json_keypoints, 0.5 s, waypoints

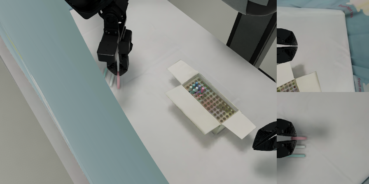R 372 -142 69, 9 7 -99, 64 -77 0, 7. L 284 311 149, 61 -22 -76, -34 -94 0, 0. Camera 703 335 894, -34 -39 -85, -75 66 0
{"right": {"points": [361.4, -151.0, 187.9, 363.8, -131.6, 68.7, 381.2, -152.5, 68.8]}, "left": {"points": [211.1, 337.6, 240.3, 280.5, 301.6, 148.7, 287.4, 320.4, 148.7]}}

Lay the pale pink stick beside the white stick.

{"right": {"points": [326.9, -178.8, 136.9, 328.7, -162.7, 17.4, 343.2, -179.9, 17.5]}, "left": {"points": [211.2, 337.7, 240.3, 280.5, 301.6, 148.7, 287.4, 320.4, 148.7]}}
